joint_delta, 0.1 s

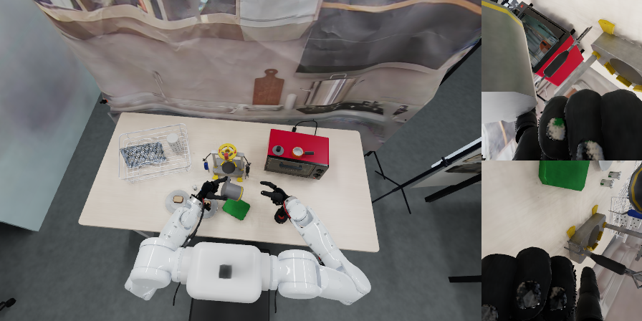R joints -99 -35 67 -109 15 14 9, 378 -132 130, 1 100 -3, -72 3 70, 87, tips -55 -95 194, -52 -223 194, -4 -127 90, 6 -125 86, 10 -126 69. L joints 104 -67 -72 -98 31 -21 8, 383 47 161, -4 -99 -15, 100 -3 -1, 74, tips -61 102 189, -43 197 189, -11 134 94, -1 132 79, 10 126 67. Camera -47 -36 1305, 46 2 -89, 7 -100 1

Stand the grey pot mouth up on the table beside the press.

R573472453548498480597502 L500498501501499500500459t500501500i499501500
